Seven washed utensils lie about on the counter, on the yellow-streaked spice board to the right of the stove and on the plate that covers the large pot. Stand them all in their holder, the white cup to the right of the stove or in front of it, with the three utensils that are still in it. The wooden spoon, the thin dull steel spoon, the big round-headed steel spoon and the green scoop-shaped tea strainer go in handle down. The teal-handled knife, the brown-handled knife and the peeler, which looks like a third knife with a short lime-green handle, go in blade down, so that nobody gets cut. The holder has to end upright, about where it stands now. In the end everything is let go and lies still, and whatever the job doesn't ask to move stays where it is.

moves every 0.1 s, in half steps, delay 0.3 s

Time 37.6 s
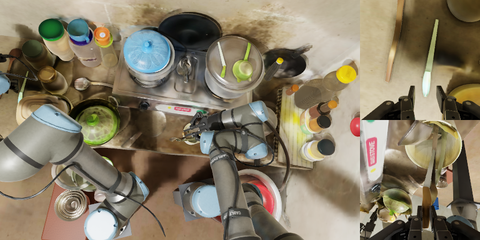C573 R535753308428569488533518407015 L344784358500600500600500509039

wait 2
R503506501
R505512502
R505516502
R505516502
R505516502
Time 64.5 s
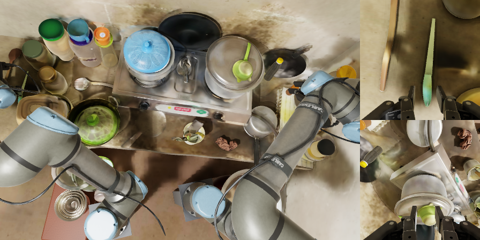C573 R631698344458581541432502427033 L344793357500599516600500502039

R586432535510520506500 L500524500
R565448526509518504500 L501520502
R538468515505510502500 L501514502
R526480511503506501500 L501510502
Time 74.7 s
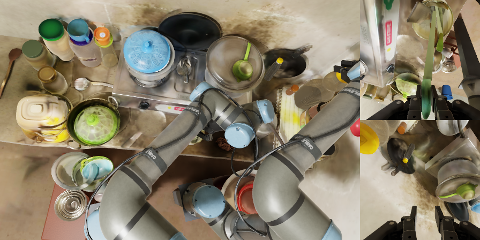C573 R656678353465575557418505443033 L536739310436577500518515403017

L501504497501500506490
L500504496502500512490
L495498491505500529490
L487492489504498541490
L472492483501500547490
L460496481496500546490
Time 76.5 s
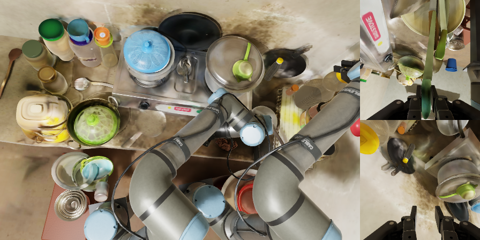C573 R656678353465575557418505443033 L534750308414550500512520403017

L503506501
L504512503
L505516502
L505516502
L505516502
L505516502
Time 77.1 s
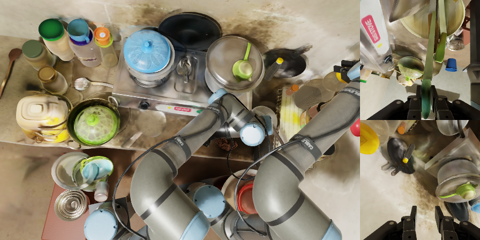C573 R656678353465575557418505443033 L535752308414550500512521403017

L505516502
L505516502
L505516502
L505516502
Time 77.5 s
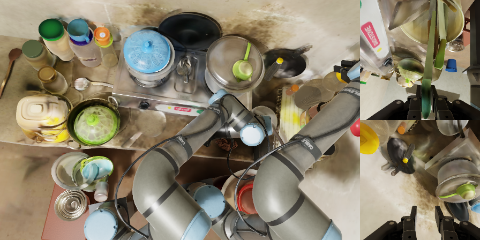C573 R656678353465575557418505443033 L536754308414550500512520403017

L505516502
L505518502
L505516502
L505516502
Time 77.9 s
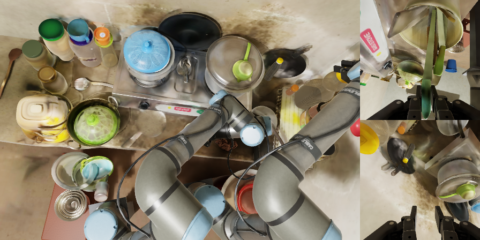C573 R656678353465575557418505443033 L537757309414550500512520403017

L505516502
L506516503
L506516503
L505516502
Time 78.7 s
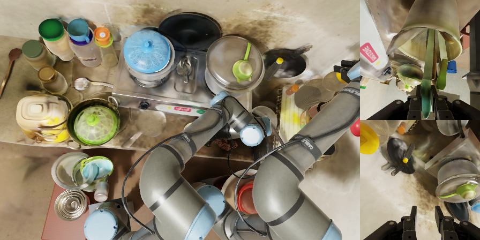C573 R656678353465575557418505443033 L539762309414550500512521403017

L505510502
L503506501
hold
hold
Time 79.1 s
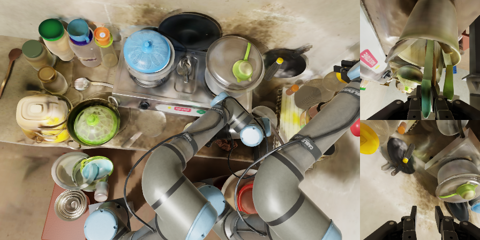C573 R656678353465575557418505443033 L540765310414550500512520403017

hold
L500500500500500500520
L500500500500500500520
L500500500500500500520
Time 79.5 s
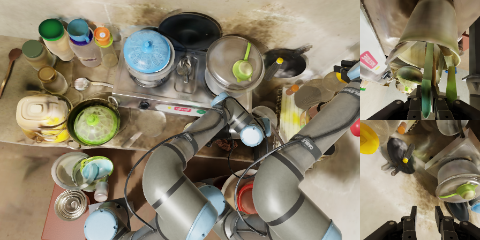C573 R656678353465575557418505443033 L540765310414550500512520403017

L500500500500500500511
L503500501
L506498499
L516494500
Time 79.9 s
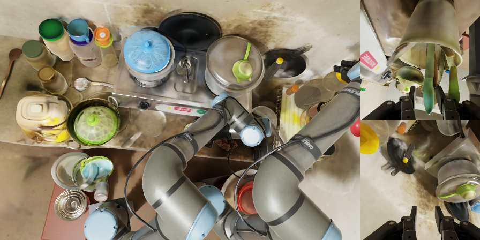C573 R656678353465575557418505443033 L540765310414550500512520403037

L525490500
L538482502
L544476501
L517456511490498494500
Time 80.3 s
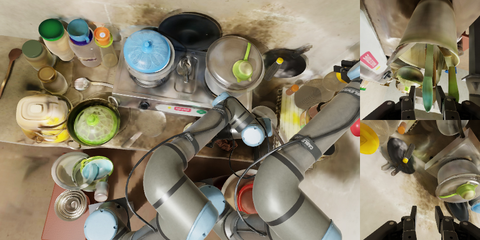C573 R656678353465575557418505443033 L542764310414550500512520403037

L484438520478496489500
L426440532465492478505
L392452537462492473505
L368464539463492466500
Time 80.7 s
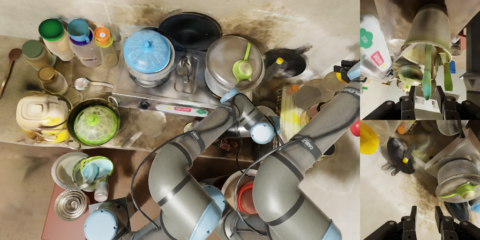C573 R656678353465575557418505443033 L546757311415553496513514402037

L371460540466494464500
L372458541473494460500
L371458544478494460500
L372462546484494459500
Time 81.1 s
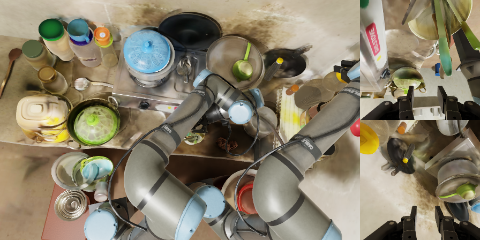C573 R656678353465575557418505443033 L525750318427565479518488402042

L373464547486494458500
L371474548490494457500
L371482551491494459500
L371496551495494457500
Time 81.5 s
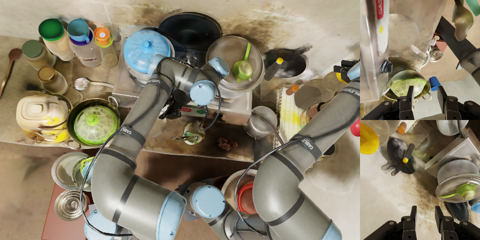C573 R656678353465575557418505443033 L499742328450580466516470406042

L372504553497494458500
L373518555501494456500
L376526557504494457500
L384540562507494455500
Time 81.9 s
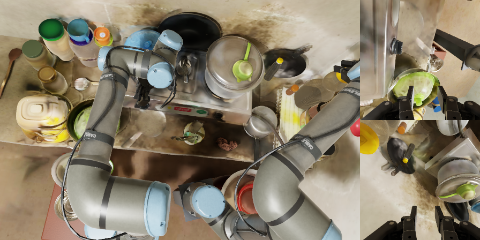C573 R656678353465575557418505443033 L476742337474589462510463408042

L387550565510494456500
L394560573515494457500
L398564575520494457500
L406572577523494460500
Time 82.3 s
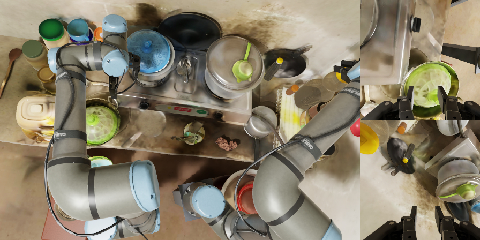C573 R656678353465575557418505443033 L454750349502594466504466406042

L407574576525494459500
L410580577530494463500
L411582575531494465500
L426584564530496472500
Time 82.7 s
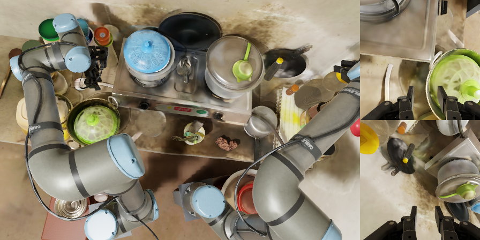C573 R656678353465575557418505443033 L437763363528594480500479402042

L438584553525496475500
L464568534516496484500
L479556521510498490500
L495534507505500497500
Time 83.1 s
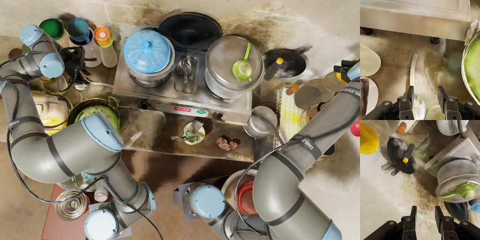C573 R656678353465575557418505443033 L424778374544590498501497400042

L497524504
L502510499
L502506499
hold
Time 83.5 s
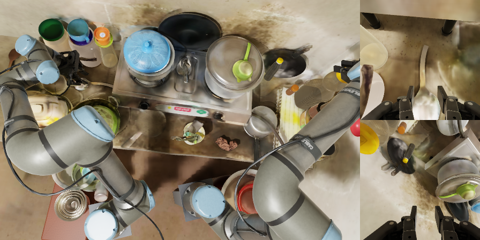C573 R656678353465575557418505443033 L423784376547588501502500400042

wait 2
L502502499
L506506499
L512518498504500500500
L519526497506498499500
L523534496507498501500
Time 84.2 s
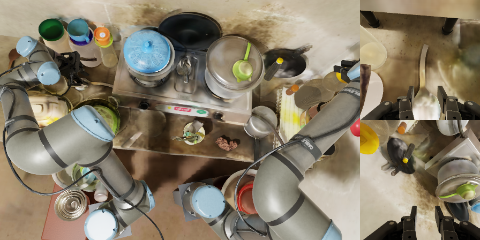C573 R656678353465575557418505443033 L423785376547588501502500400042

L524534498507500501500
L522530499
L518524499
L515522498
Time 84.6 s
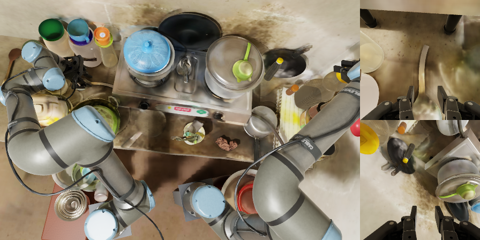C573 R656678353465575557418505443033 L428792375547588505502505400042

L513524499
L512520500
L509518500
L507512501
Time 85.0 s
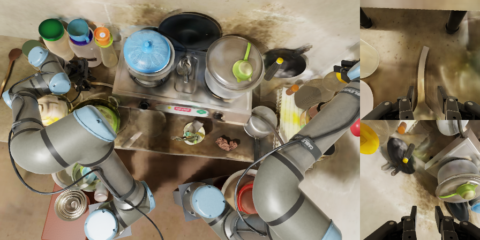C573 R656678353465575557418505443033 L430795375547588506502505400042

L504510500
L503504501500500500460
L500502500500500500460
L500500500500500500460
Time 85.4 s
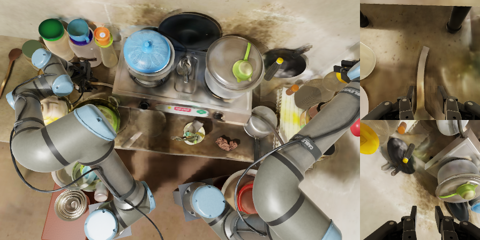C573 R656678353465575557418505443033 L431798375547588505502505400042

L500502500500500500477
L500500500500500500488
L500500500500500500488
L500500500500500500488
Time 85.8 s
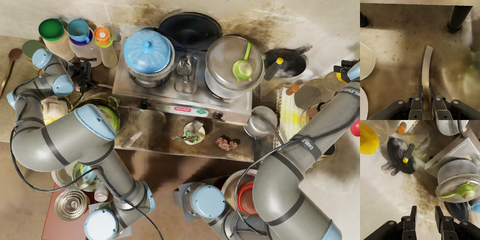C573 R656678353465575557418505443033 L431798375547588506502505400013

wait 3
L500496500
L500492500
L500484500
L498474501
L496462500
L490452499499500503490
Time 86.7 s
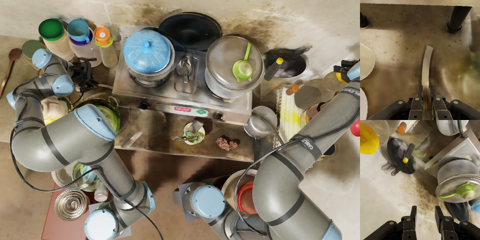C573 R656678353465575557418505443033 L432797375547588505502505400013

L483436489491498512490
L477424479484496520490
L473404455471492539490
L471390439465490552490
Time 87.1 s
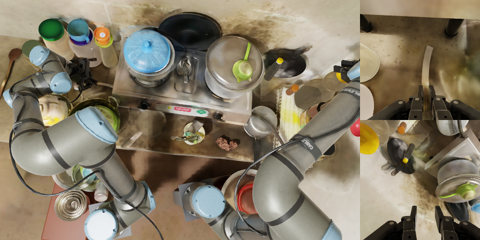C573 R656678353465575557418505443033 L430788374543590502502502400013

L479376429461486563490
L488374429465486565490
L516374434473486563490
L534378438478490560490
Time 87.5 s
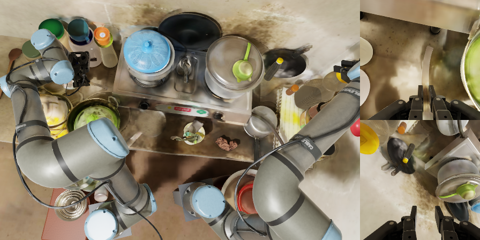C573 R656678353465575557418505443033 L425768363513598483512482402013

L568392446487492551490
L586404450489494545490
L610428455494496535490
L618442457497498531490
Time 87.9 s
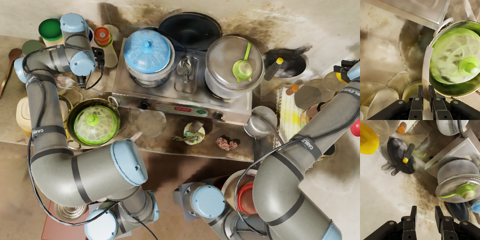C573 R656678353465575557418505443033 L431750352483594471525476406013

L628462459500500525490
L631472460501502522490
L633482460503502517490
L633488460503502517490
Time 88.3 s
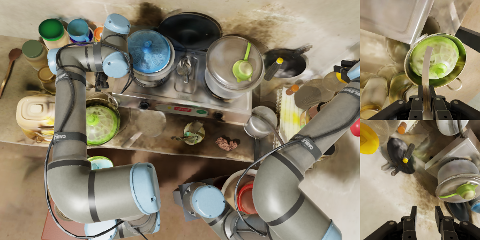C573 R656678353465575557418505443033 L452739344464588468531479407013

L634496458504502516490
L633500459507502517490
L632506457509502516490
L632508457509500516490
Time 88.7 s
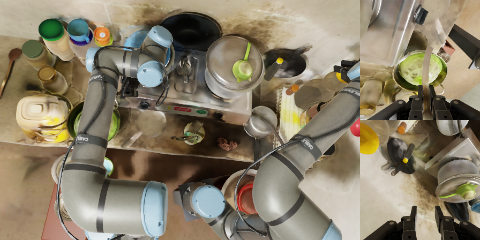C573 R656678353465575557418505443033 L476737337454583469532483407013

L632510454511500517490
L632512454516500516490
L631514452518500515490
L630516453519500514490
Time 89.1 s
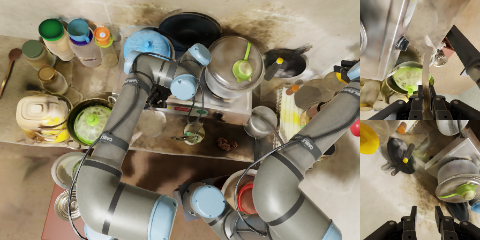C573 R656678353465575557418505443033 L501738329446580474533492406013

L629516449522498515490
L628518447524498514490
L614516450523496512490
L602516457522498511490
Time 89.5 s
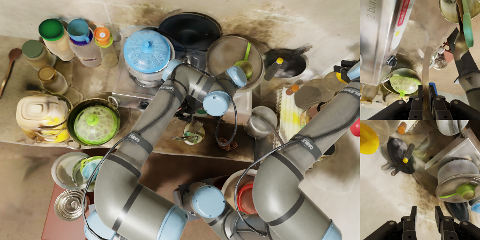C573 R656678353465575557418505443033 L525741320438577484533507406013

L574510468518498508490
L557508475515498506490
L531504485508498502490
L522504490
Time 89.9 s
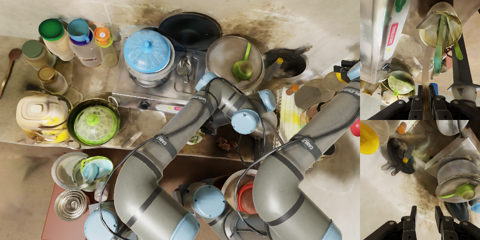C573 R656678353465575557418505443033 L545744311433574494534523409013

L509502495
L505502497
hold
hold
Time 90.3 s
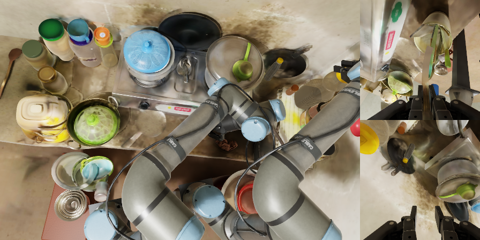C573 R656678353465575557418505443033 L548745310432573496534526410013

L498502497497496502490
L495506496493492504490
L485504494484484500490
L474502494477476496490
L477520496478478494490
